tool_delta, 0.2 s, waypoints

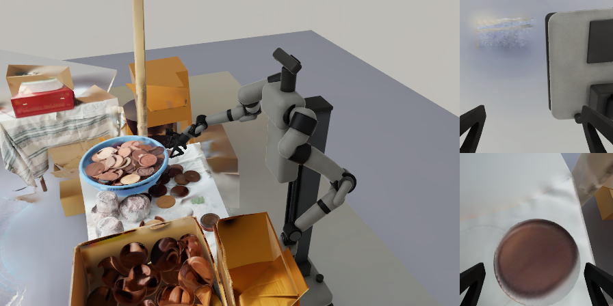R -323 1240 1826, -69 70 -16, -23 0 97, 89. L 233 1423 1148, -9 100 -2, -24 0 97, 89. Base. Camera 1256, 0 56 83, 100 0 0

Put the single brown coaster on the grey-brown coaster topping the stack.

R501500504500501499501 L501500500500500500500 B500500500
